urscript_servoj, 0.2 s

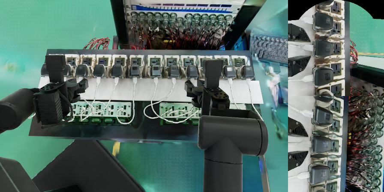R joints -41 -32 45 -95 -36 57 16, 569 -63 69, 44 51 -74, 76 -65 1, 31. L joints 35 11 -16 -143 49 27 83, 258 245 57, 44 47 -77, 73 -69 0, 32. Camera 229 -148 724, 24 26 -94, 73 -68 0
servoj([-0.7150, -0.5650, 0.7782, -1.6551, -0.6227, 0.9907, 0.2790]) # right
rq_move(182) # right
servoj([0.6164, 0.1837, -0.2809, -2.4958, 0.8565, 0.4781, 1.4507]) # left
rq_move(181) # left

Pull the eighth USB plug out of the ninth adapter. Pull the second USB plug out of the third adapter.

servoj([-0.7170, -0.5538, 0.7864, -1.6378, -0.6161, 0.9800, 0.2825]) # right
rq_move(184) # right
servoj([0.6152, 0.1870, -0.2744, -2.4810, 0.8570, 0.4696, 1.4348]) # left
rq_move(183) # left
